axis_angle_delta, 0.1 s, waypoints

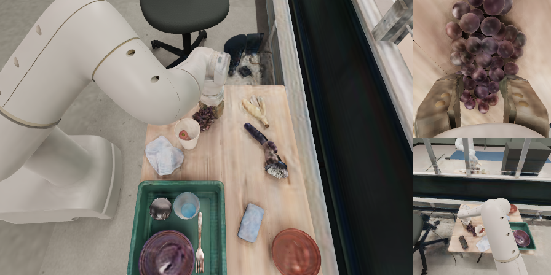R 594 151 12, 1 0 -100, -76 65 0, 79. Camera 535 -361 792, 4 45 -89, 100 -7 1

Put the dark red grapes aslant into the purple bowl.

rotation: -0.91 0.31 -0.26 0.3; gripper: 3.9
